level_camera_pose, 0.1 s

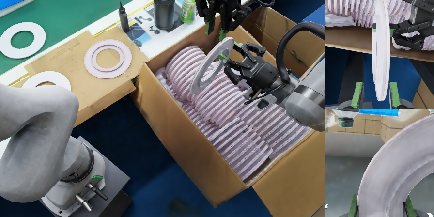R 193 613 479, -73 0 69, -68 14 -72, 50. L 134 488 437, 4 99 -12, 76 -11 -64, 33. Camera 863, 0 91 42, 100 0 0
R548653370427500569432514428050 L534622359504599488576489436033

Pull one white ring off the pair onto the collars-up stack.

R547652369427500569433524430010 L529623366514594470580472447025
